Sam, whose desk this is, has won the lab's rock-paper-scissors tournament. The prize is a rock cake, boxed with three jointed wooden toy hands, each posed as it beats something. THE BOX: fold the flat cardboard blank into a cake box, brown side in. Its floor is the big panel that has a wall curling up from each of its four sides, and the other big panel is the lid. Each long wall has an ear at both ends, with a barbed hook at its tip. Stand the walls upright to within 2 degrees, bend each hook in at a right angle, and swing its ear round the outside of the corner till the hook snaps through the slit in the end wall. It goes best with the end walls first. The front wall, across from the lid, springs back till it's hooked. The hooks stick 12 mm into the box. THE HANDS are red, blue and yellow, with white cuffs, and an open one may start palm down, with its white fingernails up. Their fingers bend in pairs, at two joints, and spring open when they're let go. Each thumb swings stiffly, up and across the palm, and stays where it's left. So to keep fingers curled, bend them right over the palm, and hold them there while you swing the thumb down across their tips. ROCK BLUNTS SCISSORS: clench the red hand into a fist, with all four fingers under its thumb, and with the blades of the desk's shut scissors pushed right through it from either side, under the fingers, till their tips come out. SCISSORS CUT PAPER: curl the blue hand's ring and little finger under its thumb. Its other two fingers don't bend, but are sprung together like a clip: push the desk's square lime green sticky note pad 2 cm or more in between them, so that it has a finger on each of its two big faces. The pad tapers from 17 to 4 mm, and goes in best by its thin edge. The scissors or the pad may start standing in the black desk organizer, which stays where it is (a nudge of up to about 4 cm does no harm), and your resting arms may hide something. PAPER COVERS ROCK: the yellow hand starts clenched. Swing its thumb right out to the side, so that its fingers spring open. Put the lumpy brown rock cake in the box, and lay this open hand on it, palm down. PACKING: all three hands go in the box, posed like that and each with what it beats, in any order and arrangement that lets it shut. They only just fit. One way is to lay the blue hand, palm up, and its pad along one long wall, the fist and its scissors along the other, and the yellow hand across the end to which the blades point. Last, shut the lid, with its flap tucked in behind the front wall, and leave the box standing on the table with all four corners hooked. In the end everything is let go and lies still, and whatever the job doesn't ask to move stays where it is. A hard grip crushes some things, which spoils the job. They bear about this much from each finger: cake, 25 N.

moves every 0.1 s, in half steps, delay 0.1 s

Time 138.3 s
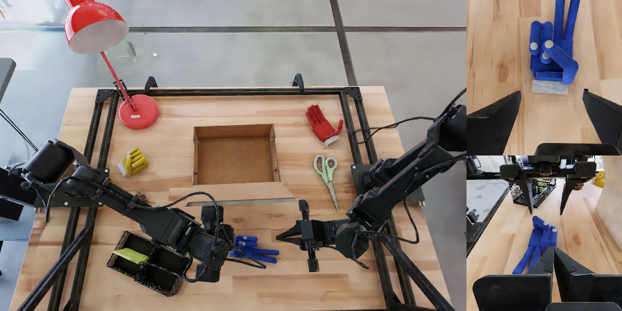C566 R532684270410544494495503600000 L497696265549587501497503400066

L497510503498504504500
L497508503
L497510503498504504500
L497508501
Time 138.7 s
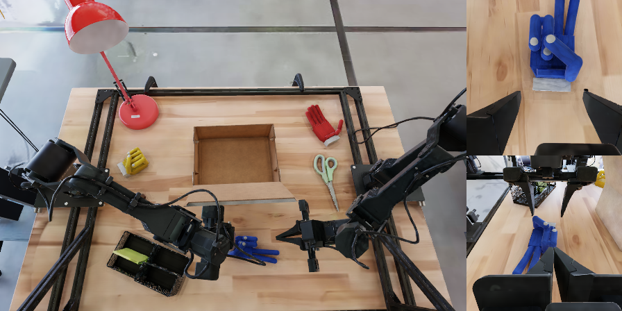C566 R532684270410544494495503600000 L496698266547588499494502400066

hold
hold
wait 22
L506514496
L512524497500502500500
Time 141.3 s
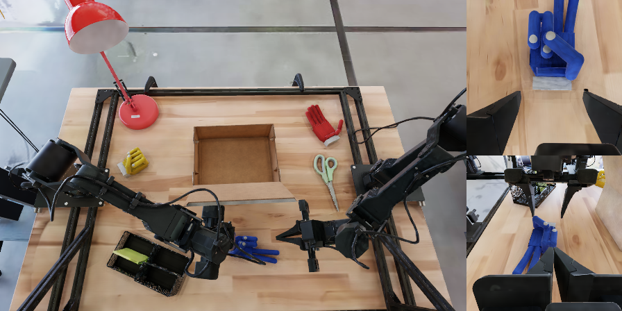C566 R532684270410544494495503600000 L496699266546589498493501400066

L515526496
L511516496
L507514499
L507510499
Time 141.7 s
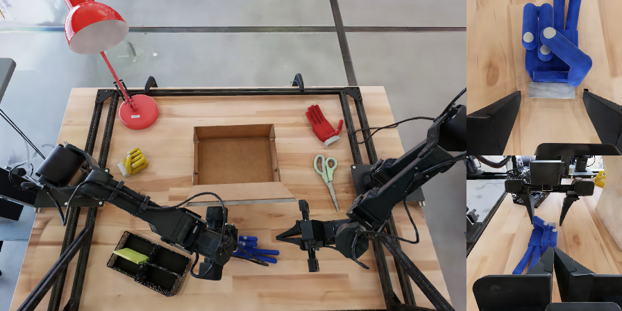C566 R532684270410544494495503600000 L498704265546589497492501400066

L507512499
L507510499
L507508499
L504508500
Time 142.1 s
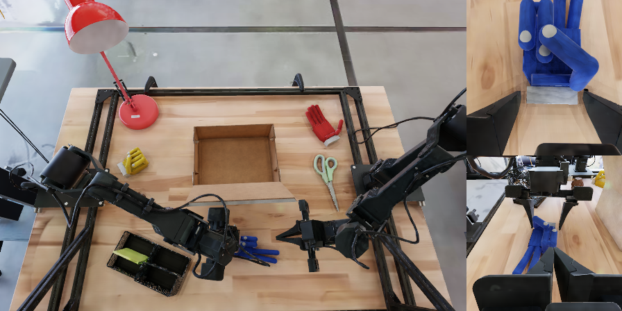C566 R532684270410544494495503600000 L499706265546589497492501400066

L505506498
L505508498
L503504499501502498460
L500502500500502500460
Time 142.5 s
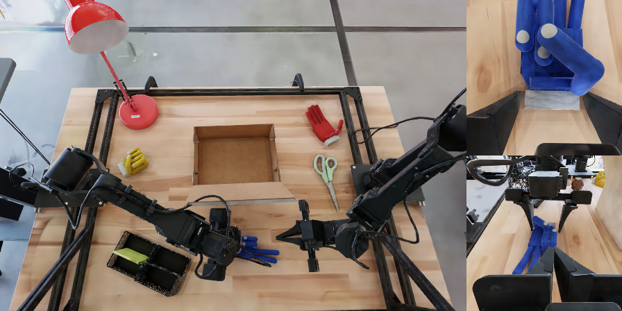C566 R532684270410544494495503600000 L500707265546589497492501400060

L500500500500500500460
L500498500500500500460
L500500500500500500460
L500500500500500500460
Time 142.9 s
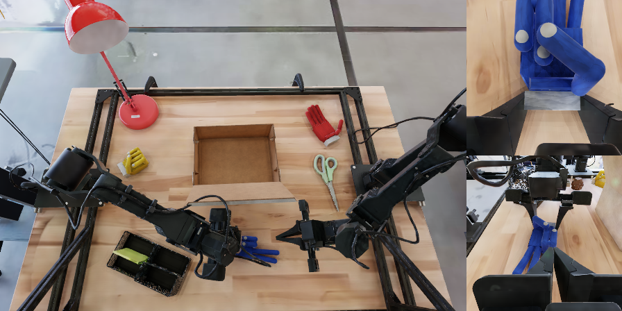C566 R532684270410544494495503600000 L500707265546589497491501400048

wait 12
L500470500
L500440500
L499444497503506499490
L497466492504510495490
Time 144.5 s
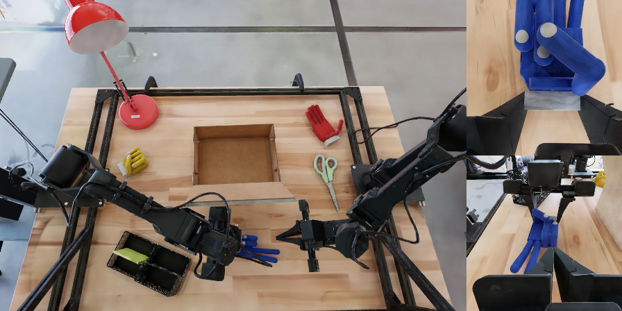C566 R532684270410544494495503600000 L500701265545589497491502400048

L490470484510520493490
L485456480514528493490
L482448476519534491490
L481454480519534491490
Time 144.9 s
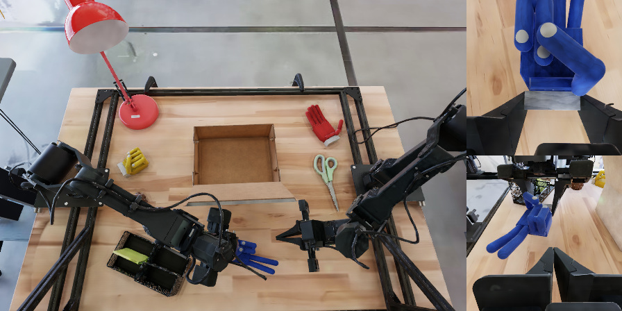C566 R532684270410544494495503600000 L497695262548588497476509403048

L481458480519532491490
L481458480518532490490
L480458482518532490490
L478460481519532491490
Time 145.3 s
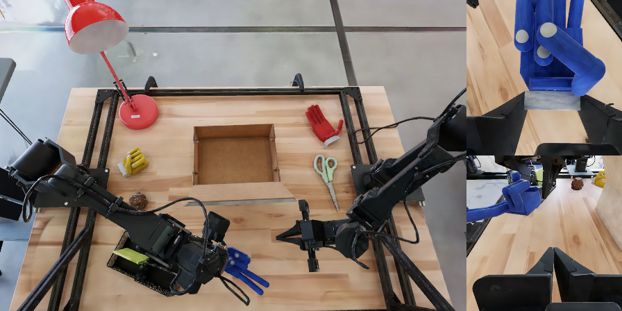C566 R532684270410544494495503600000 L494688259551586497458522412048

L477462483519532491490
L480462482519532491490
L479464484519532491490
L477464483520532489490
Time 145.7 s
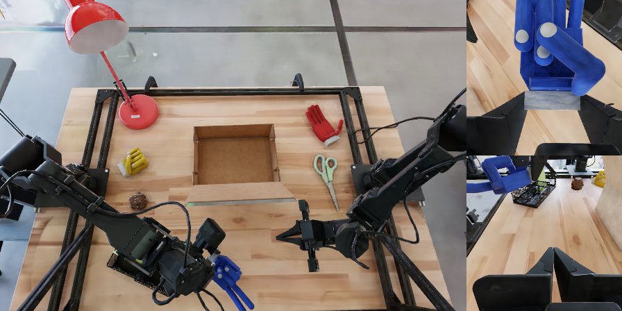C566 R532684270410544494495503600000 L488680255555584495438536430048

L477464483520532489490
L476464485518530489490
L475466487519530491490
L475466487520530489490
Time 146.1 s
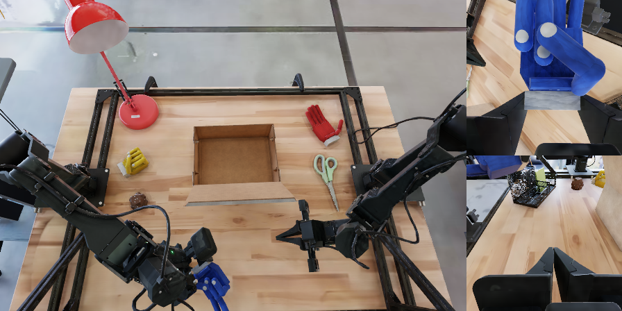C566 R532684270410544494495503600000 L484674252558581494429547448048

L475466487520530489490
L475468488520530489490
L476470489520530489490
L474472490520532489490
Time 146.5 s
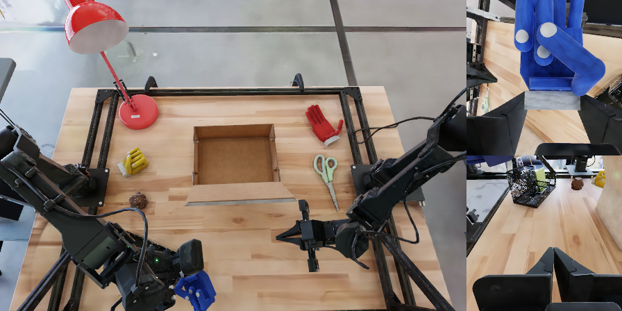C566 R532684270410544494495503600000 L479667249562578492423558475048

L474470490520530489490
L474470490523530488490
L474472490523530488490
L475474493521530488490
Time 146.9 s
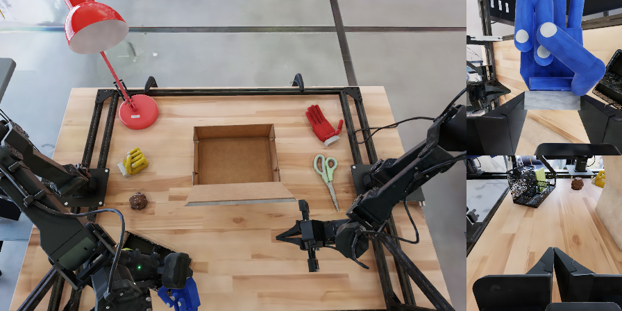C566 R532684270410544494495503600000 L474662247565575489424565501048

L485484495512518492490
L496492500503504497490
L502496501
L502496501
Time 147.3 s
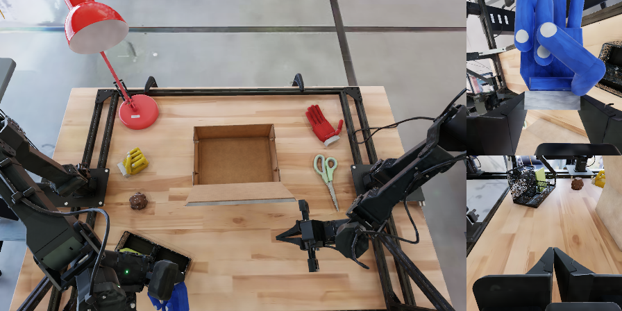C566 R532684270410544494495503600000 L471660247566574488428567515048

hold
L502496501
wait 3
L488490497509512495490
L478482494518524490490
L472480494523530488490
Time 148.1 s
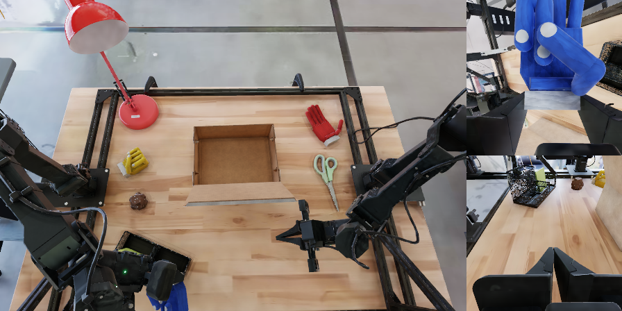C566 R532684270410544494495503600000 L471659247567573488429568516048

L471482496523530488490
L471482496523528488490
L471484496523528488490
L472486498523528488490
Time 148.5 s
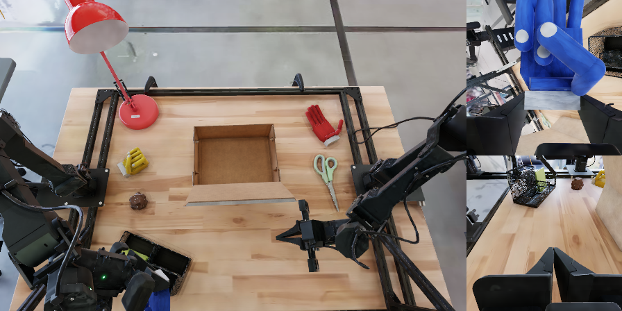C566 R532684270410544494495503600000 L465654245570570484441569541048

L472486498523528488490
L472486498526528487490
L474488499526528487490
L473490501524528487490
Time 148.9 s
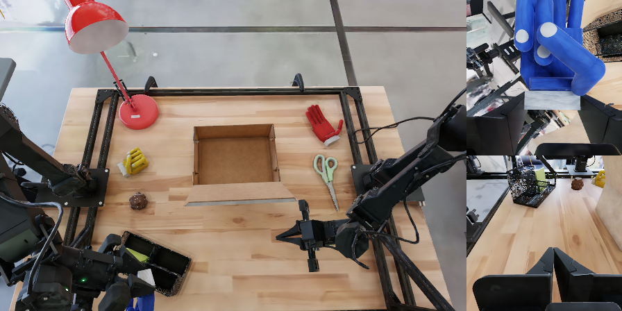C566 R532684270410544494495503600000 L459651245572566481459564565048

L473490501524528487490
L472490503524526487490
L472492503524526487490
L474494504525526485490
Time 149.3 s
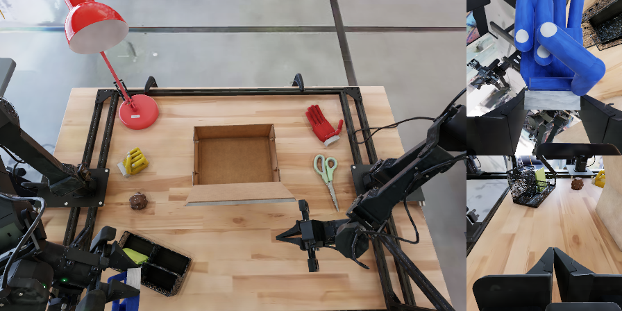C566 R532684270410544494495503600000 L454648245574563477478555581048

L474494504526526486490
L474494504526526486490
L474496504525526485490
L473500505525526485490
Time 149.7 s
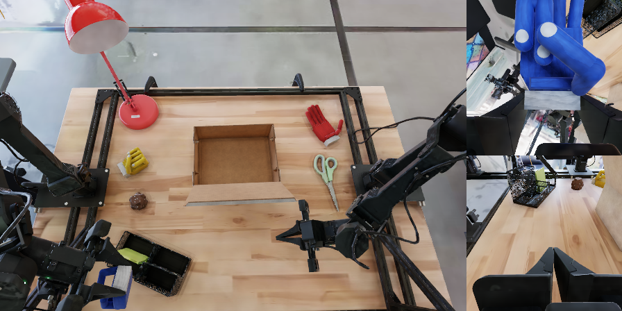C566 R532684270410544494495503600000 L449646245576560474499541591048

L475498506525526485490
L475498506525526483490
L475500506525524483490
L480504506525522485490
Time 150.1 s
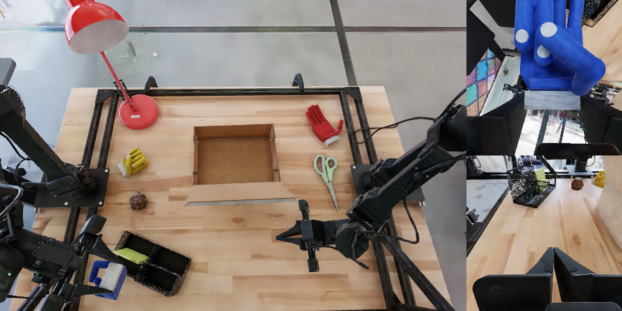C566 R532684270410544494495503600000 L444645246576557470517527595048

L482506505521520488490
L486504507516516490490
L489504504513512491490
L491506505510510492490
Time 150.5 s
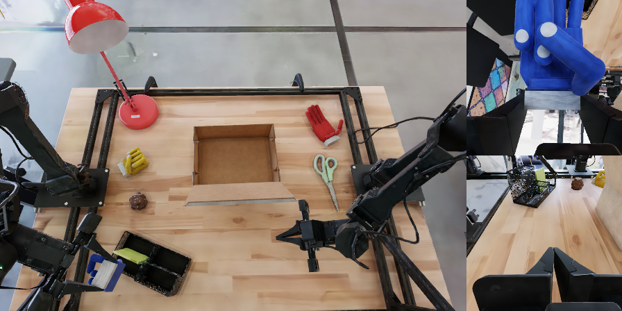C566 R532684270410544494495503600000 L441646247577554467533511594048

L490506502510508493490
L492506503510508493490
L491506505510508493490
L494504504509506495490
